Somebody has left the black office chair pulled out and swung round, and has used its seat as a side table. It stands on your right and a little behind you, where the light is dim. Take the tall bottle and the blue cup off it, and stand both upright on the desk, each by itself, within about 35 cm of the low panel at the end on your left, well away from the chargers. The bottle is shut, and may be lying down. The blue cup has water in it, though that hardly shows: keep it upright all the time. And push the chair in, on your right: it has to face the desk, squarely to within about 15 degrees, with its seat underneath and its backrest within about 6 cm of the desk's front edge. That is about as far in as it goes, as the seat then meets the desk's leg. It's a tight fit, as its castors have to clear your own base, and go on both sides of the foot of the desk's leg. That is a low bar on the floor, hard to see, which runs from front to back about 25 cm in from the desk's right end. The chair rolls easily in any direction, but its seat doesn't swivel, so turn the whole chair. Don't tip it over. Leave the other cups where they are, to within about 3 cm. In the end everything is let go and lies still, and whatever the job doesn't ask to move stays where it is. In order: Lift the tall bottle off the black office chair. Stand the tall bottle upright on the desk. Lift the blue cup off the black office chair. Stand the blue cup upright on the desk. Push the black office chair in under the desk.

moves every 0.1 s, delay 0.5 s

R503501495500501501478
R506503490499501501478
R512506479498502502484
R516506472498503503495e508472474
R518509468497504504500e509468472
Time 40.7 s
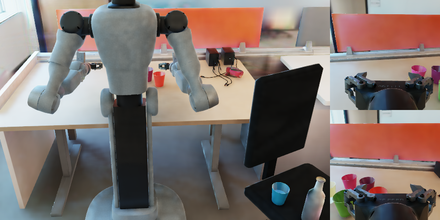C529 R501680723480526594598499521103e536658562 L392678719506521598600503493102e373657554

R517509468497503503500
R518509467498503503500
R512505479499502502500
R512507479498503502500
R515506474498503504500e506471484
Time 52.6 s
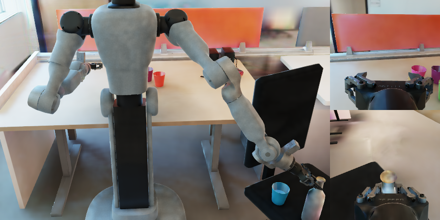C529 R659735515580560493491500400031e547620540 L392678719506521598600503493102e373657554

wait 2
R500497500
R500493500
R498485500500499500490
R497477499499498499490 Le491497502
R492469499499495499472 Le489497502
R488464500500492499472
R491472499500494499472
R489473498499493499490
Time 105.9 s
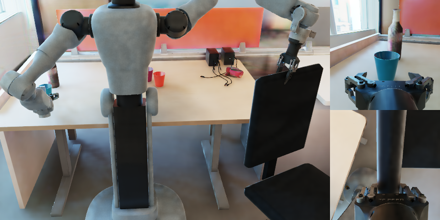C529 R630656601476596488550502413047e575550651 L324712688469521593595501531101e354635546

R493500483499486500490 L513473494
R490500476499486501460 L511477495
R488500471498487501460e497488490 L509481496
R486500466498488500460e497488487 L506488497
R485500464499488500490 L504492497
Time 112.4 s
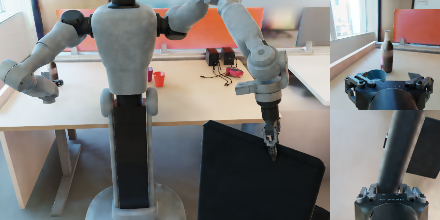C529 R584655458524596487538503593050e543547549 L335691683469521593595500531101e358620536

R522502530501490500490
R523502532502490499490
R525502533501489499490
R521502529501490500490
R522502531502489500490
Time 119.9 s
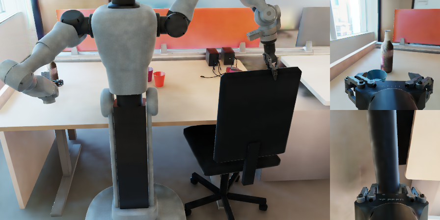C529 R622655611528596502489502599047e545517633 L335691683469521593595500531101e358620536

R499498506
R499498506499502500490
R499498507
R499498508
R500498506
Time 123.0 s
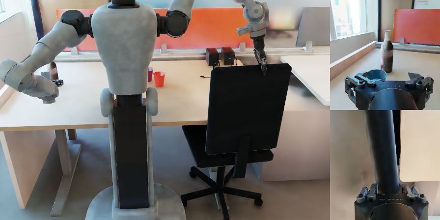C529 R614655622528596496498504600047e536516645 L335691683469521593595500531101e358620536

R495498513503502500490e493495494
R497498513503501500490
R499498513503500500490
R501498513503499500490
R501498513503499500490
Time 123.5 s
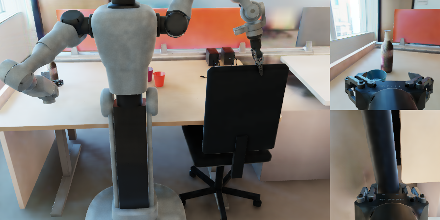C529 R611655621527596494502505600048e534516646 L335691683469521593595500531101e358620536

R502497513503499500490
R502497513503499500490
R502498513503499500490
R502498513503499500490
R502497513503499500490
R502497514503499500490
R502497514503499500490
R502497513503499500490
R502497513503499500490
R501498510503499500540
R501498506503499499540
R501490505503499499540
R501482498500500500529
R503468494499501500516
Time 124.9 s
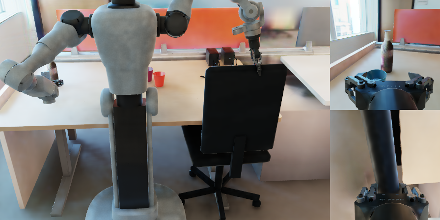C529 R609655621527596493504506600048e532515644 L335691683469521593595500531101e358620536

R505457493498501499508
R507451493498501498500e467488482
R506452494e469489478
R506463495
R506472494
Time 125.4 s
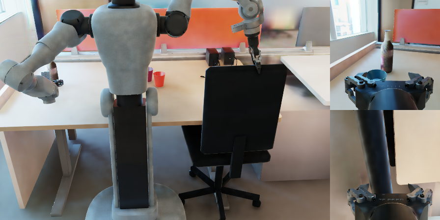C529 R607650625525597499502501600100e528513641 L335691683469521593595500531101e358620536

R503485493
R504492494e496498494
R502496493e498499495
R502497495
R502497495
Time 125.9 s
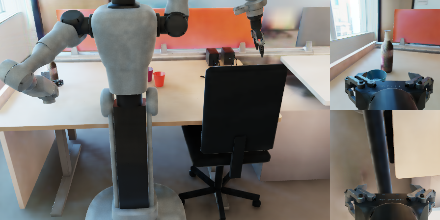C529 R608632625526597499502501600101e517509635 L335691683469521593595500531101e358620536

R502497495
R501497495
R501498497
R501499498
hold
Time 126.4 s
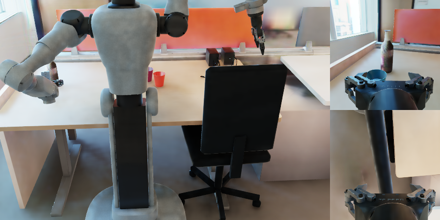C529 R609630625526596498502501600101e515509634 L335691683469521593595500531101e358620536

hold
hold
hold
hold
hold
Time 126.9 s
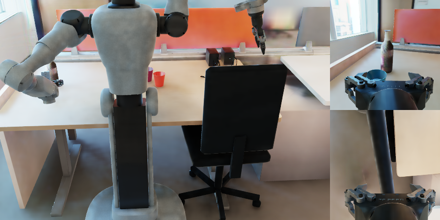C529 R610630624527596497503502600101e515509634 L335691683469521593595500531101e358620536

hold
hold
hold
hold
hold
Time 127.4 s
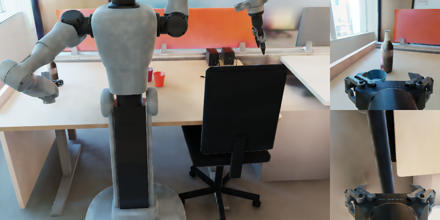C529 R610630624527596497503502600101e515509634 L335691683469521593595500531101e358620536

hold
hold
hold
hold
hold
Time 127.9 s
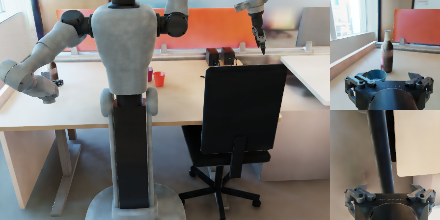C529 R610630624527596497503502600101e515509634 L335691683469521593595500531101e358620536

done
